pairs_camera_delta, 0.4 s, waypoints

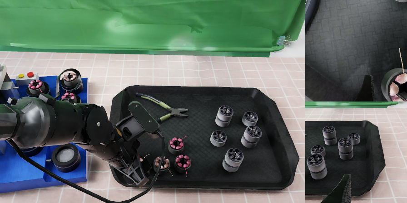R 313 150 393, -3 -49 87, 100 0 4, 100. L -33 133 548, 33 47 82, 57 60 -56, 55. Camera 521, 2 -68 -73

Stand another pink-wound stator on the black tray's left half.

R: position x=+0 y=+0 z=+0 | L: position x=-54 y=-81 z=-13 rotation rx=+1.2 ry=-11.0 rz=-11.8 grip=+1
